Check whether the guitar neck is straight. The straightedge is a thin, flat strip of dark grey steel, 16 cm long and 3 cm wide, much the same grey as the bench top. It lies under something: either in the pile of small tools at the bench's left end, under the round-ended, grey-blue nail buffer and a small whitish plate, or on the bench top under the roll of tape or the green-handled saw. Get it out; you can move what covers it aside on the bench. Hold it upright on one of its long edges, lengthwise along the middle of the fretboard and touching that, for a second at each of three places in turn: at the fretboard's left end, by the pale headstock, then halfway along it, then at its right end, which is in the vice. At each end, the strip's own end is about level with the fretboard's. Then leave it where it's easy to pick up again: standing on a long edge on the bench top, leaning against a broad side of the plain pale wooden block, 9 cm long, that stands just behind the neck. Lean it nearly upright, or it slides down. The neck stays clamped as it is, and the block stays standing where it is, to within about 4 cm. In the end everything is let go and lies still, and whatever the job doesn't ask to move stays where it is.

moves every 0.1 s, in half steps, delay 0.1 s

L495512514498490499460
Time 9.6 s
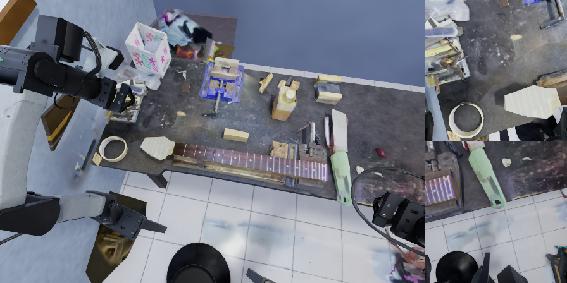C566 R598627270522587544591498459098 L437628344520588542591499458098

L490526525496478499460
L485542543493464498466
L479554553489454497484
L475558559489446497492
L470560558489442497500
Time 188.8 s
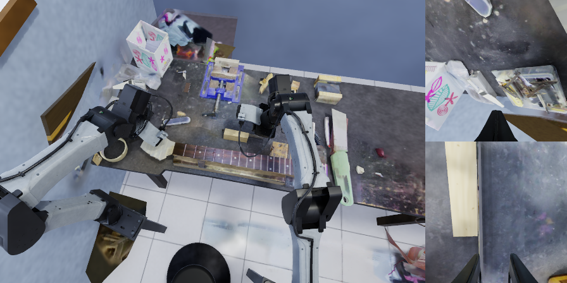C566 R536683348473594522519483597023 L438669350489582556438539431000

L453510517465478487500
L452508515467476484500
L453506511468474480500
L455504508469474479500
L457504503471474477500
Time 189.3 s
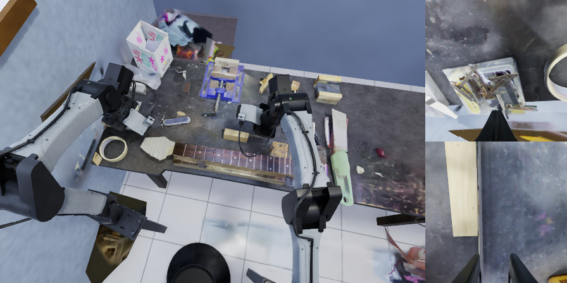C566 R536683348473594522519483597023 L425673351485595527455518412000

L459504501473472476500
L457508501475472476500
L459510503477474477500
L470510504482480480500
L481512507492490486500
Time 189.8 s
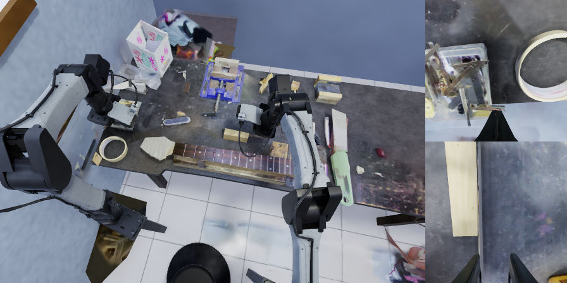C566 R536683348473594522519483597023 L413676350493600504476502403000

L488514509497496488500
L489514507498498492500
L489516505498500492500
L491514505
L492516502498500494500
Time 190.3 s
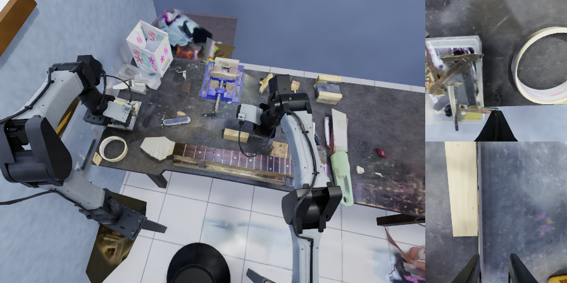C566 R536683348473594522519483597023 L410679350497600500482500402000

L494518500496500495500
L493522496495500495500
L495520495495502495500
L498516494495502495500
L501512496496502495500
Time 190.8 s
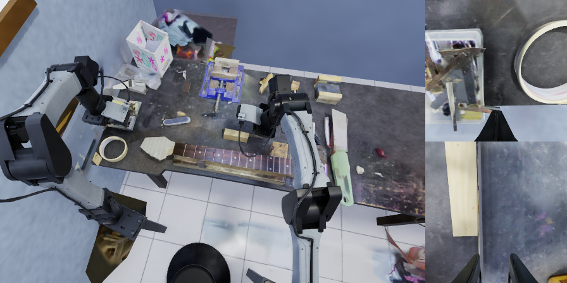C566 R536683348473594522519483597023 L408681351498600500483499401000

L501510496
L501508496
L501508496
L503508495
L501506498
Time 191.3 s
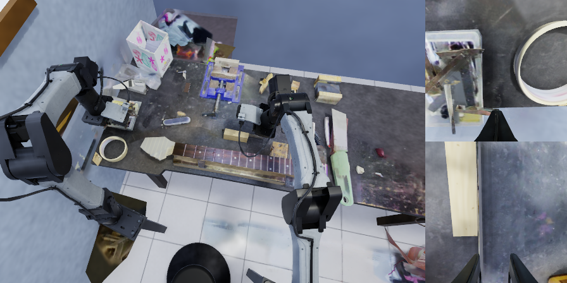C566 R536683348473594522519483597023 L408682351499600499482499402000

hold
hold
hold
hold
L500522500
L499546498
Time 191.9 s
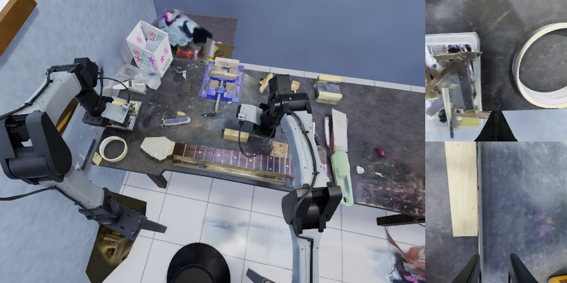C566 R536683348473594522519483597023 L408683351500600499482499402000

L500564494
L501568489
L500558494
L501546496
L501530504
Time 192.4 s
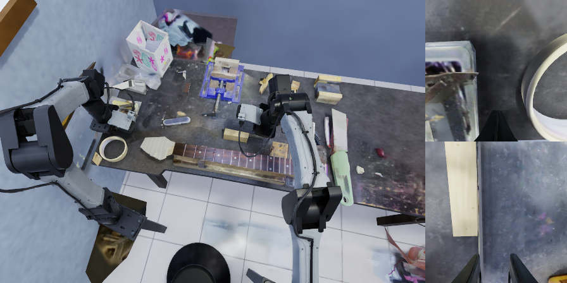C566 R536683348473594522519483597023 L408695351500600499482499402000

L503520510
L504510515
L505502519
L505494528
L506488536
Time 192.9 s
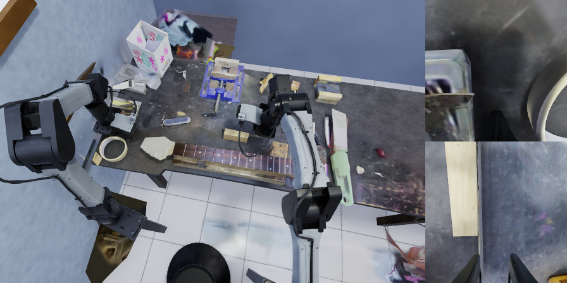C566 R536683348473594522519483597023 L408700351501600496482496402000

L506488536
L508488535
L509488535
L509488535
L510488530
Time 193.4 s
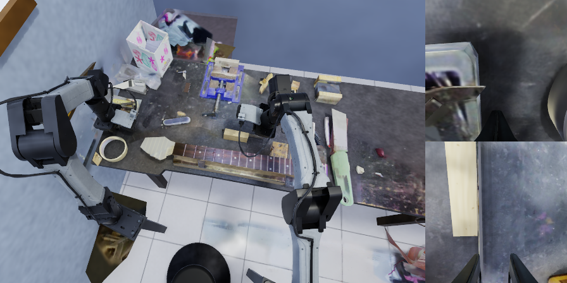C566 R536683348473594522519483597023 L408700355501600496482496402000

L510488530
L511490532
L512490530
L511488524
L509490518
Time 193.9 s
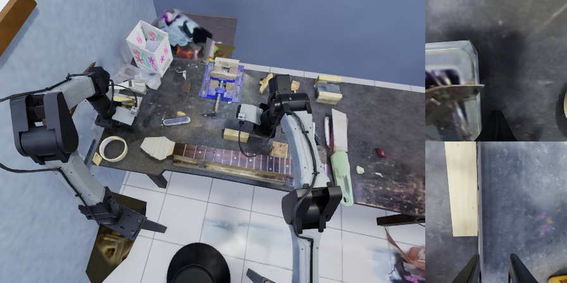C566 R536683348473594522519483597023 L408700358500600496482497402000

L509490518
L509490518
L509490518
L508490514
L505492509
L501496504
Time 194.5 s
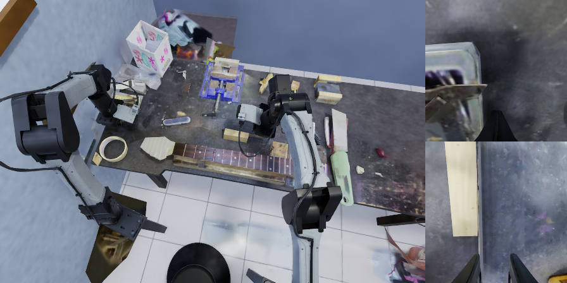C566 R536683348473594522519483597023 L409699360500600498482498402000

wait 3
L498494484
L494488469
L493454460
L492420456
L490390463
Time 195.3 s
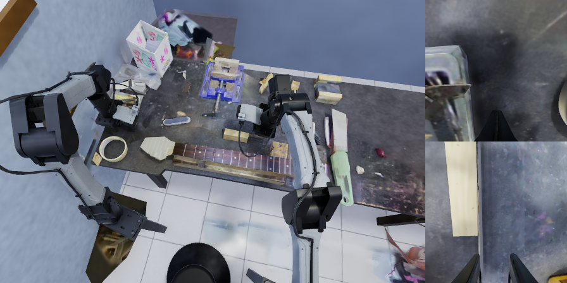C566 R536683348473594522519483597023 L410697356500600496482496402000

L487376475509502502500
L485386481511502503500
L483402482511502503500
L484440486509502502500
L486468493507502502500
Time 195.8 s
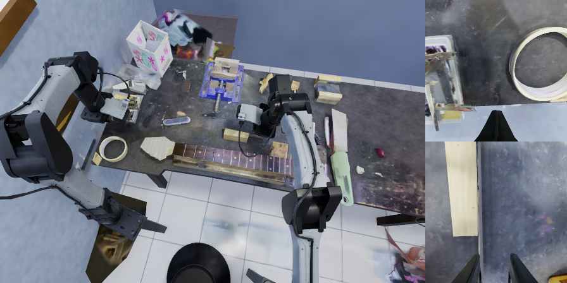C566 R536683348473594522519483597023 L409676350500600496482496402000

L488484495
L490488494
L490486494
L490488494
L491488496
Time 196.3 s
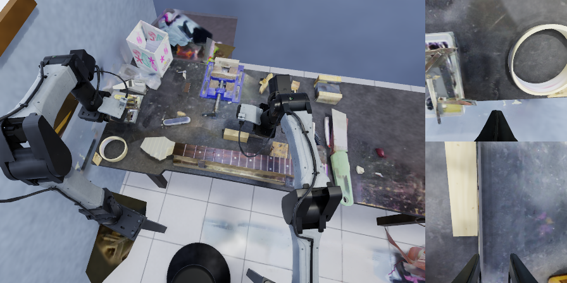C566 R536683348473594522519483597023 L409675350500600497482497402000

L493490496
L495496497
L497500497
L498502499
hold
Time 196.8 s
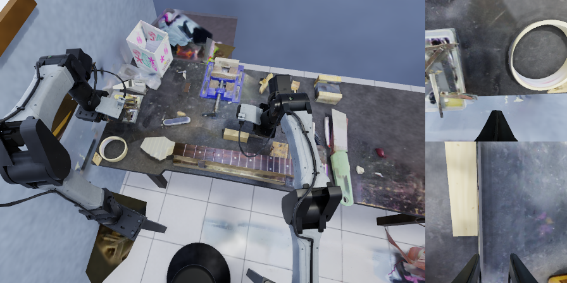C566 R536683348473594522519483597023 L408673350500600499481499402000

hold
L499502498500498500540
L499502498500498500540
L499502498500498500532
L499502498500498500511
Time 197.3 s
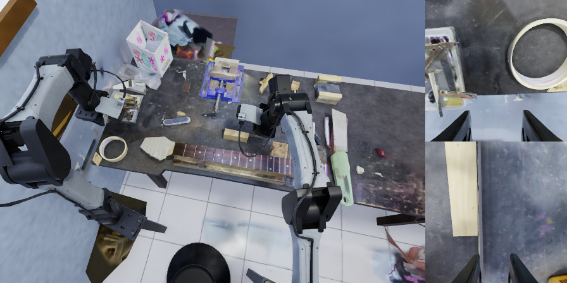C566 R536683348473594522519483597023 L408673350500600499481499402043

L499502498500500500505
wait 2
L501504498
L501504496
L501502496
hold
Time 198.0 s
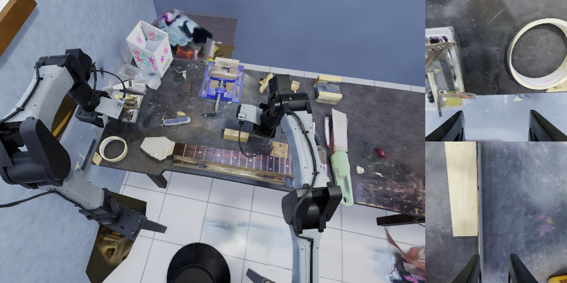C566 R536683348473594522519483597023 L408673350500600499481499402050

hold
hold
hold
hold
hold
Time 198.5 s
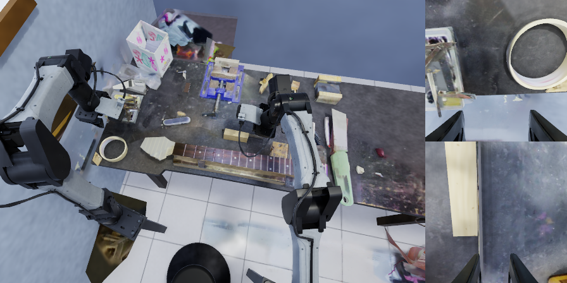C566 R536683348473594522519483597023 L408673349500600499481499402050

hold
hold
hold
hold
hold
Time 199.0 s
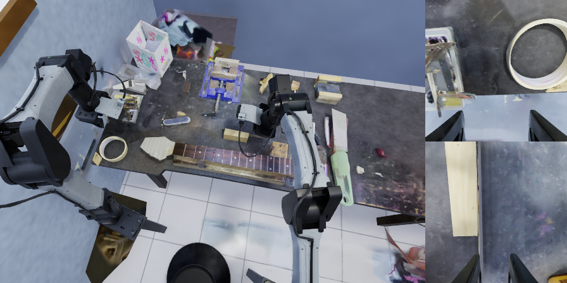C566 R536683348473594522519483597023 L408673349500600499481499402050

hold
hold
hold
hold
hold
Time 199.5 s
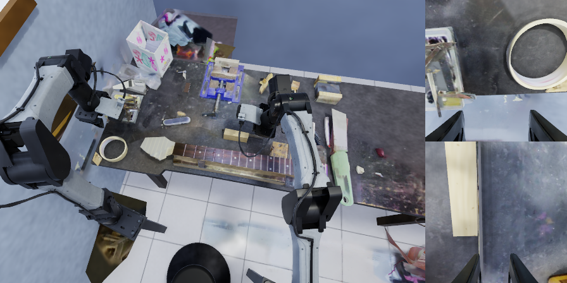C566 R536683348473594522519483597023 L408673349500600499481499402050

done
